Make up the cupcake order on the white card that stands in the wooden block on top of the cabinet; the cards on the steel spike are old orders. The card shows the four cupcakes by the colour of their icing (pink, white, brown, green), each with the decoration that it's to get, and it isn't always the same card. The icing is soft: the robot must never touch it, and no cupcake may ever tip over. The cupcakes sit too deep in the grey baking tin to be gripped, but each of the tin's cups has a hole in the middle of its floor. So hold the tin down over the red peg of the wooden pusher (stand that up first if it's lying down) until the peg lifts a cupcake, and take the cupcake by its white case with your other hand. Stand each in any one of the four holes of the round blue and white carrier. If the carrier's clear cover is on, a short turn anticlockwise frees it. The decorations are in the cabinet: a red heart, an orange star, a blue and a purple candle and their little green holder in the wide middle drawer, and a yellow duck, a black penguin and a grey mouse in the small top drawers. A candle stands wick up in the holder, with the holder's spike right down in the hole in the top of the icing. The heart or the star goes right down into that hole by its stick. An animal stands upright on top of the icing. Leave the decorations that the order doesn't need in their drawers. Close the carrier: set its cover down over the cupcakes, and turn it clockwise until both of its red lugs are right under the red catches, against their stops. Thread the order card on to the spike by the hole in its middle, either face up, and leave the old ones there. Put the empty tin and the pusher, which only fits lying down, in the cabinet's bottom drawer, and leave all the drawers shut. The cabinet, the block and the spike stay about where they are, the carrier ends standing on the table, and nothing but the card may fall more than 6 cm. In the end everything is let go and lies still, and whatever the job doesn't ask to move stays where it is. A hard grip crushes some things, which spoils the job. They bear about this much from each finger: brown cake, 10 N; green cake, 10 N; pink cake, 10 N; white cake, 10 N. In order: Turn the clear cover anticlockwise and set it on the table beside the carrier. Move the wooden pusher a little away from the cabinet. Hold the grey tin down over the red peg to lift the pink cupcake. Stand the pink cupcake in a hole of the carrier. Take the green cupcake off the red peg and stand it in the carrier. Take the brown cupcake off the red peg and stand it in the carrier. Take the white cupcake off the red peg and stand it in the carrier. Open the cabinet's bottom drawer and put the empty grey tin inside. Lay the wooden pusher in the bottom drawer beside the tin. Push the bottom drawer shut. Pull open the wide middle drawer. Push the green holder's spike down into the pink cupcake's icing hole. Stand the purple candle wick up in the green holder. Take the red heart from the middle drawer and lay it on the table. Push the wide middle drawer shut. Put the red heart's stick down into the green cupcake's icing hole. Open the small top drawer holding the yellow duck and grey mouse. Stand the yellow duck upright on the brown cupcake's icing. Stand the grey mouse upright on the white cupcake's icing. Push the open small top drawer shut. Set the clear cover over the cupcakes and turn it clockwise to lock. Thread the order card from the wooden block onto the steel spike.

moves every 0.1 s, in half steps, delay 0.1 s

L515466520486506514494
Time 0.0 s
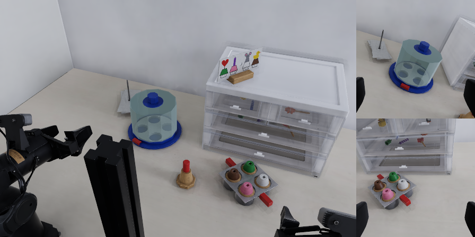C539 R562619326513533593597513481099 L440612379543520588589471464098

L530430537475512530494
L547406561470516538492
L553408577471520540495
L561438590469520541492
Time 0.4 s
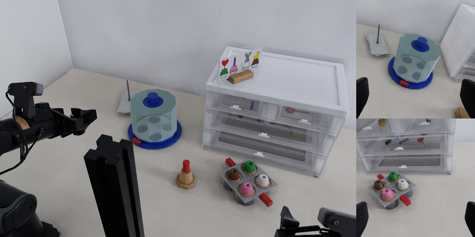C539 R562619326513533593597513481099 L445602385543538582590478462090

L566460596470522538494
L566482603470518532492
L567496606472520533494
L569516604474520530492
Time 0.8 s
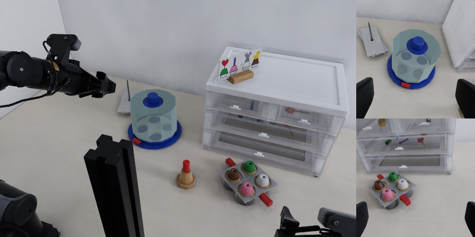C539 R562619326513533593597513481099 L455595402541561568589489456080

L570530601475522530494
L567546596477520529492
L564554593476520527494
L561568585478520524492
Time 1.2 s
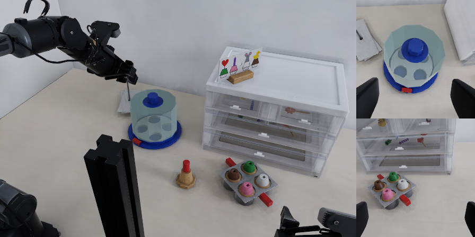C539 R562619326513533593597513481099 L467601419536577553585496448070

L557576580478520524494
L552576567481518521493
L547572556483516518495
L533554538488514513500
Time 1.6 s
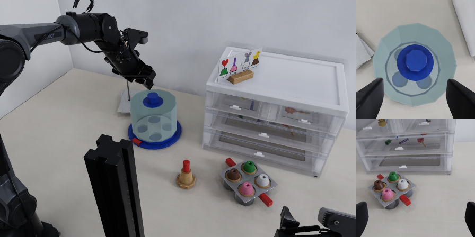C539 R562619326513533593597513481099 L476615432530587538580498441060

L524538527493510509500
L514518514496508506500
L508504508
L505498502
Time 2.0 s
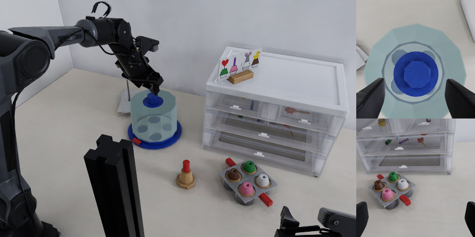C539 R562619326513533593597513481099 L479621436527591532578499437059

L505496502
L505498502
L505498502
hold
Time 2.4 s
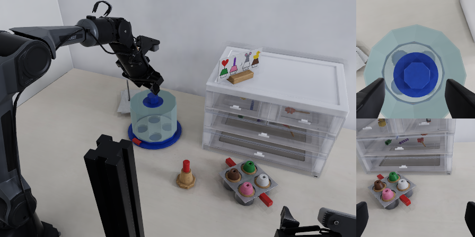C539 R562619326513533593597513481099 L479621436527591532577499436059

hold
hold
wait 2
L503518503
L507532506
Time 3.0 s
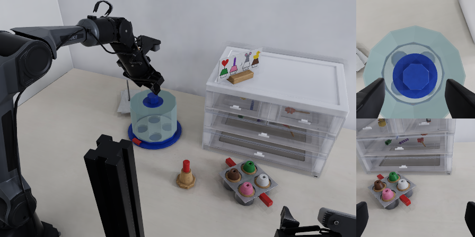C539 R562619326513533593597513481099 L479621436527591532577500436059

L508536508
L508538508502498499493
L505534507502498499493
L505528507
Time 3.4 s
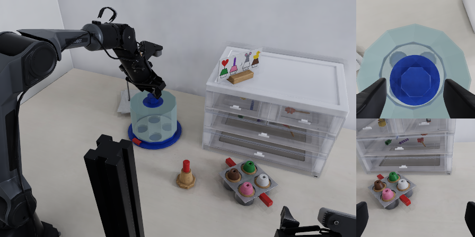C539 R562619326513533593597513481099 L481626437527591532576500435054

L505526507
L504524505
L504522505
L502522504
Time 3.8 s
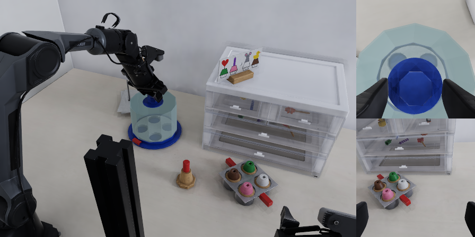C539 R562619326513533593597513481099 L481630438527591532576500435053

L502520504
L501514502
L501510502
L500506500
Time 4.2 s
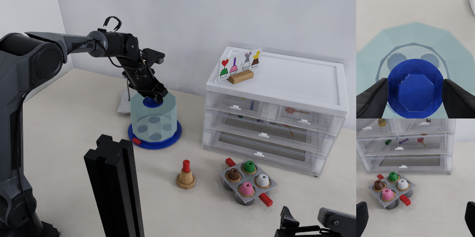C539 R562619326513533593597513481099 L482632438526591532577500436053

L500506500
L500506500
L500506500
L500504500
hold
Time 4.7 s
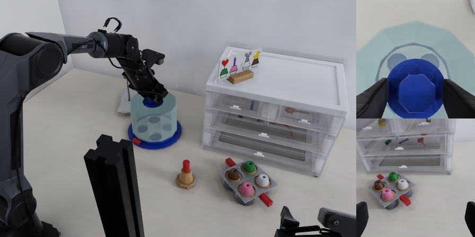C539 R562619326513533593597513481099 L481632438527591532577501436053

hold
hold
L500500500499498498462
L500500500499498498462
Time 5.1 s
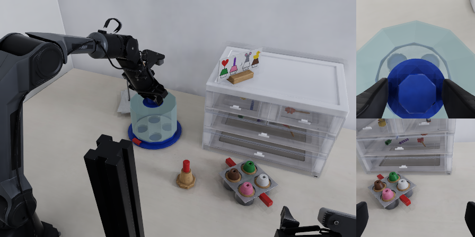C539 R562619326513533593597513481099 L481633439527591533577501436045

L500500500500498500477
L500498500500498500483
L500498500500498500483
L500500500500498500483
hold
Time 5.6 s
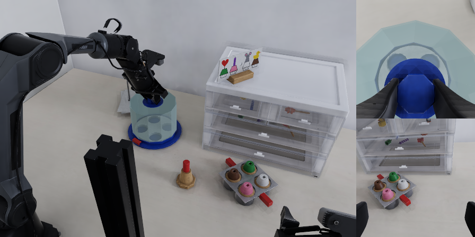C539 R562619326513533593597513481099 L482633438527591533577501436032

hold
hold
hold
L500500500500490500490
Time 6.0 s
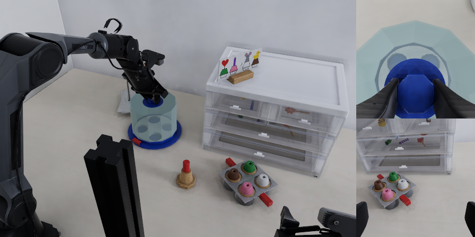C539 R562619326513533593597513481099 L482633439526591533577501436032

L500500500499478498490
L500500500499472498490
L498500501499470498490
L498500501500468500490
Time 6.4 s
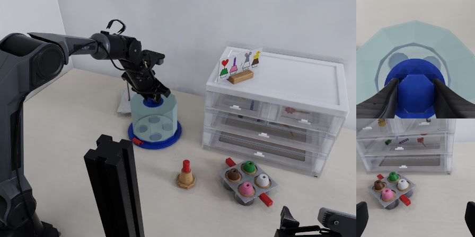C539 R562619326513533593597513481099 L482633439523591536584500445032

L497500499500468500490
L497500499498468501490
L496500500498468501490
L496500500498468501490
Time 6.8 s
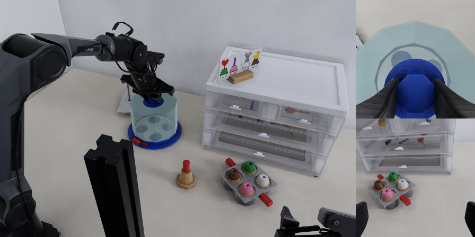C539 R562619326513533593597513481099 L482633439516590540592500461032

L496500502497468499490
L496500502498470501490
L496500502498474501490
L496500500498478501490
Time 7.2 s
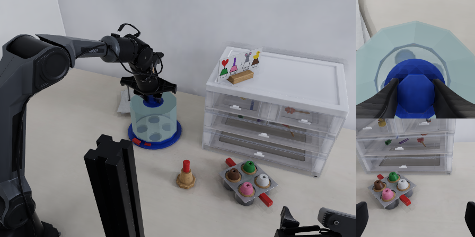C539 R562619326513533593597513481099 L482633439510590542597500477032

L497500499496484502490
L497500499496490502490
hold
hold
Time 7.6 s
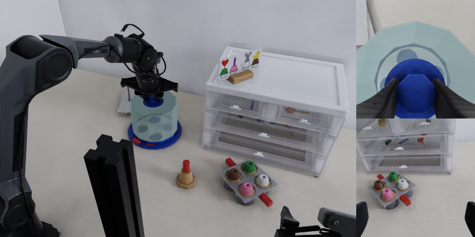C539 R562619326513533593597513481099 L481633439507590542599500485032

hold
L498490501498500501490
L501480502
L488466503
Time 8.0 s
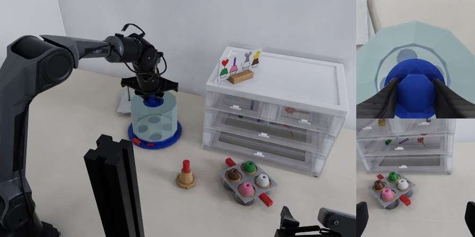C539 R562619326513533593597513481099 L481633439506591542599500485032

L476454505502500499490
L443448513
L413440519506498500490
L379444522507498501490
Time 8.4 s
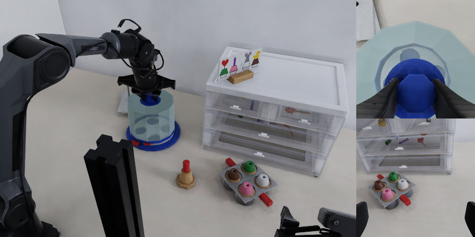C539 R562619326513533593597513481099 L477630438506592539599499487032

L359452521507496501490
L355464516509498501490
L358472513510498498490
L365484508512500497490
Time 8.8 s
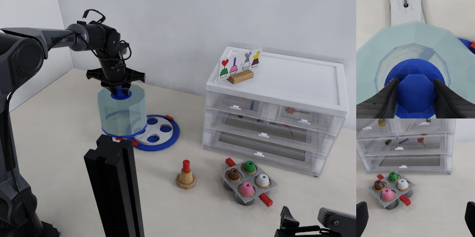C539 R562619326513533593597513481099 L454627439502593538600501492032

L368490505513500499490
L386498506513502499490
L402504508514502498490
L435506511514502498490
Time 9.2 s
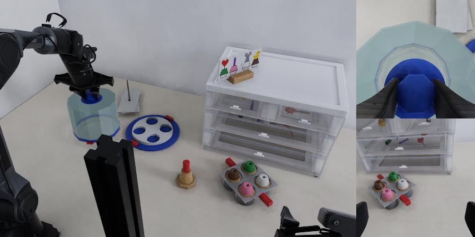C539 R562619326513533593597513481099 L433630437501593537600500495032

L462506513515504500490
L483498518515504500490
L493494520515504500490
L495490515511502500490
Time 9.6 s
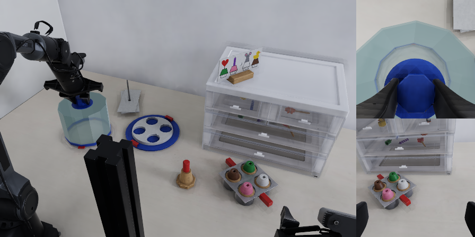C539 R562619326513533593597513481099 L427634437502592539600500494032

L495490513509502501490
L494488511509502501490
L494488511509502501490
L496488510507502501490
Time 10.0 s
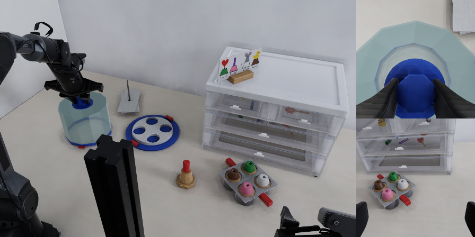C539 R562619326513533593597513481099 L427634438502592540600500494032

L496488510506502500490
L496488510506502500490
L497490510506500500490
L499490509
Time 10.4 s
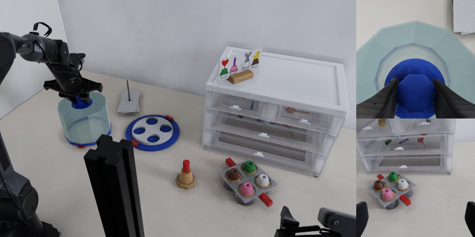C539 R562619326513533593597513481099 L426634438503591541600500493032

L500492506
L501494502
L501494502
L501494502
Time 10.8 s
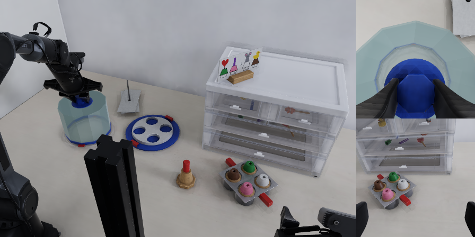C539 R562619326513533593597513481099 L426633439503591542600500493032

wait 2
L500504500
L500508500
L500512500
L500516500
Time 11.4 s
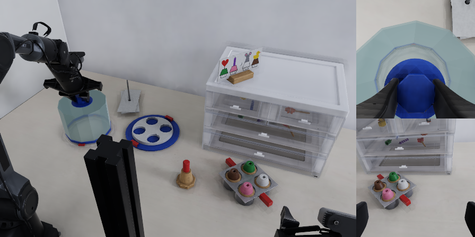C539 R562619326513533593597513481099 L426633439503590543600500493032

L500516500
L499516498
L499516498
L498516496
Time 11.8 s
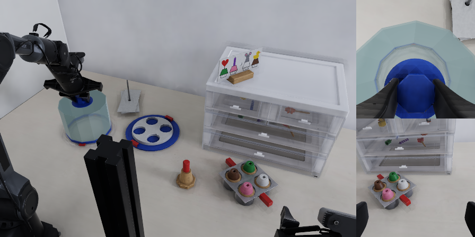C539 R562619326513533593597513481099 L426633439503590544600500493032

L498514496
L498512496
L499512498
L499510498
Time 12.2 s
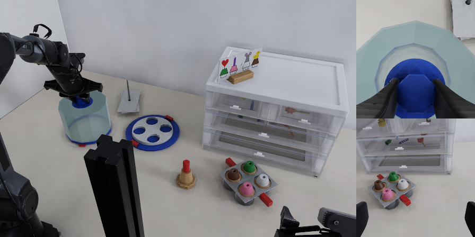C539 R562619326513533593597513481099 L426634439503590544600500493032

L499508498
L499508498
L499506498
L499506498
L499506498
L499506498
L500500500
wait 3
L500500500500500500524
L500500500500500500524
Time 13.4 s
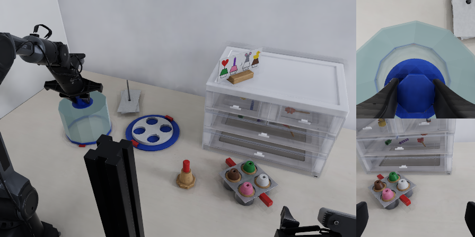C539 R562619326513533593597513481099 L426634439503590544600500493035

L499500498500500500517
hold
hold
hold
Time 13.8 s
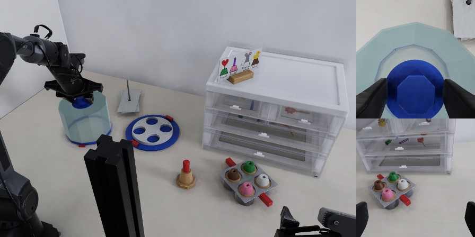C539 R562619326513533593597513481099 L426634440503590544600500493054

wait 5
L502472488
L504444479498502501500
L525438462498510501500
L545444451500518500500
L577474436500534500500
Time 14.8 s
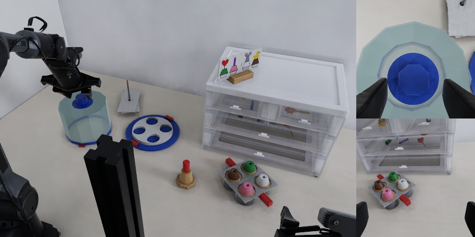C539 R562619326513533593597513481099 L427627436504590544600500492054

L602502421497546499500
L617526411497556499500
L624530412499560498500
L624528417503562497500
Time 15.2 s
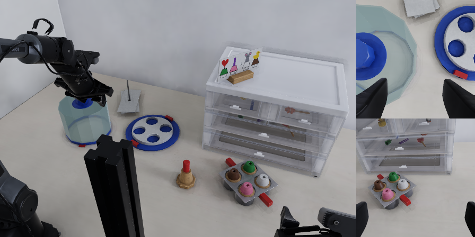C539 R562619326513533593597513481099 L443626423515590541594500467054

L624526419505564496500
L623526419505564496495
L622526418505564496495
L624526417505564496500
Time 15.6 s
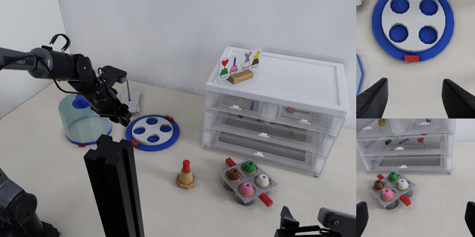C539 R562619326513533593597513481099 L463631410530589534576499435051

L623528415503562497500
L621532416503562497500
L619534412501562497500
L611534418501558497500
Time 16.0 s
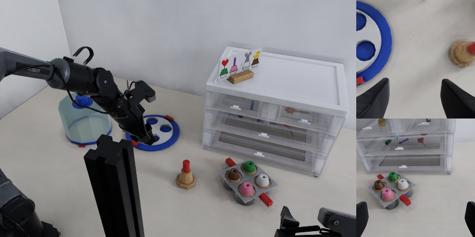C539 R562619326513533593597513481099 L482635396542588523548499412050

L605530424501554497500
L582518447503540497495
L563510463503530497495
L538504482501516497500
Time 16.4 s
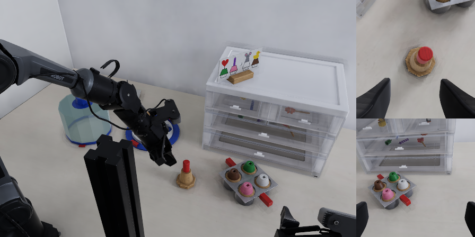C539 R562619326513533593597513481099 L497640384548587510521500402047

L521500493501508497500
L512500497
L509500496
L507500497
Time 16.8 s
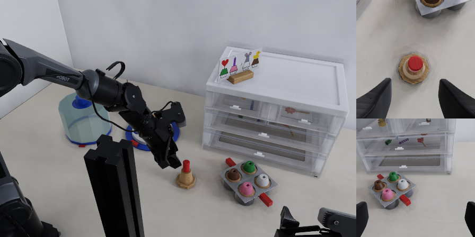C539 R562619326513533593597513481099 L500640383549587508516500401046

L508500499
L508500499
L506500500
hold
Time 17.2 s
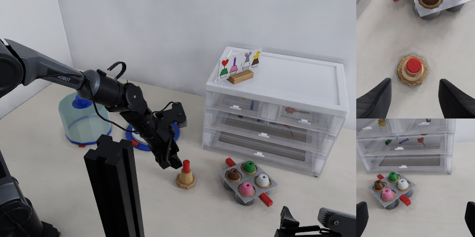C539 R562619326513533593597513481099 L500640382549587508516500401046

hold
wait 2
L510516503500500500495
L519528505500500500495
L519528505
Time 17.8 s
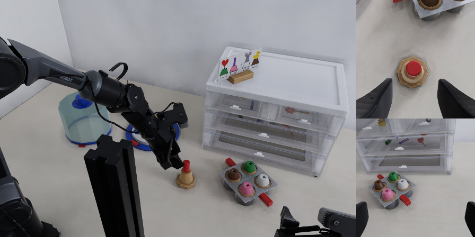C539 R562619326513533593597513481099 L501641383549587508516500401042

L517524504
L515520505
L515518505
L512516504
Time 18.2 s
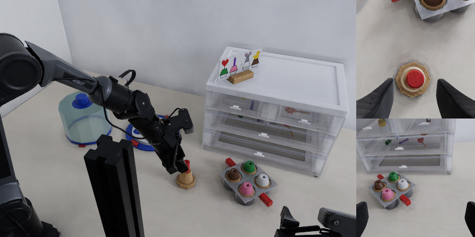C539 R562619326513533593597513481099 L504646383549587508516500401041

L510514503
L510514503502500499494
L510514503502500499494
L509512501
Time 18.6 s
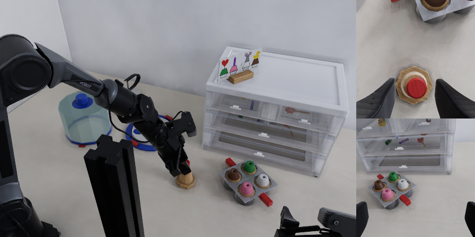C539 R562619326513533593597513481099 L506649384549587508516500401037

L504506500
hold
hold
hold
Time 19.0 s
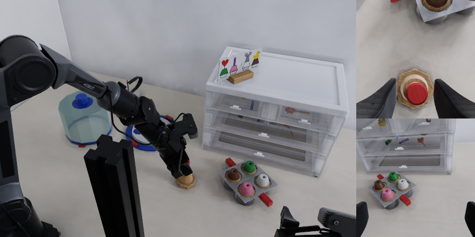C539 R562619326513533593597513481099 L507650384549587508516501401036

L500500500500500500494
L500500500500500500494
L500500500500500500488
L500500500500500500488
L500500500500500500488
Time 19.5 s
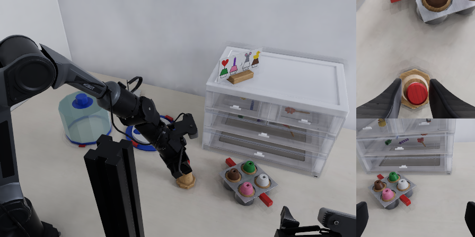C539 R562619326513533593597513481099 L507650384549587508516501401024

L500500500500500500488
L500500500500500500491
L500500500500500500494
L500500500500500500494
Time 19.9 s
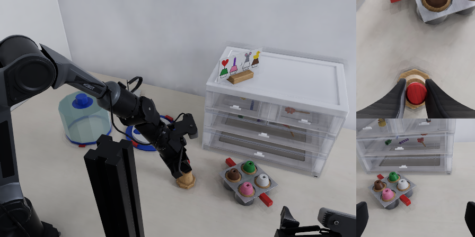C539 R562619326513533593597513481099 L507650384549587508516501401018

L500500500500500500504
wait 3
L497482486500502500500
L490464471500506500500
L480460441498512501500
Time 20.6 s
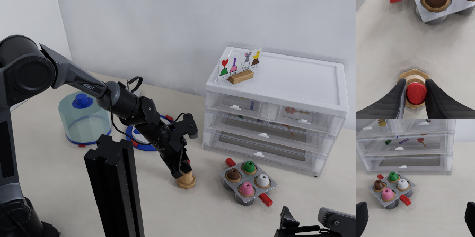C539 R562619326513533593597513481099 L507649384550586509515501401018

L468468416498520501500
L460492404494522502500
L460508404494522502500
L470516428496516502500
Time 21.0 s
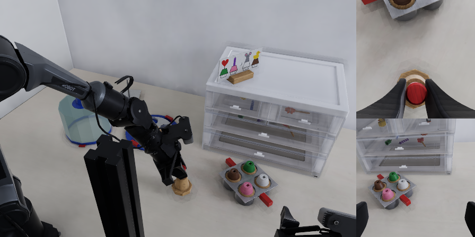C539 R562619326513533593597513481099 L503644372550586504506501400018

L481518449498512501500
L491514478
L494512492
L495508498
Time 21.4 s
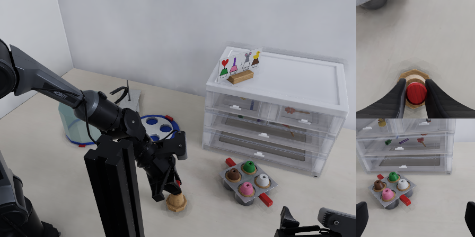C539 R562619326513533593597513481099 L501647364550587499499500400018

L495506498
L494506496
L492506497
L492504497
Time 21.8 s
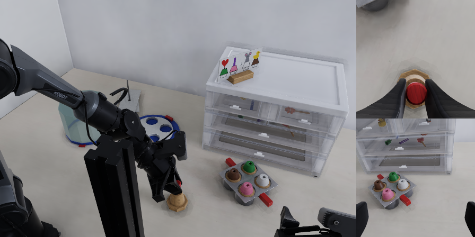C539 R562619326513533593597513481099 L501647364551586500499500400018

L492504497
L494504496
L497502497
hold
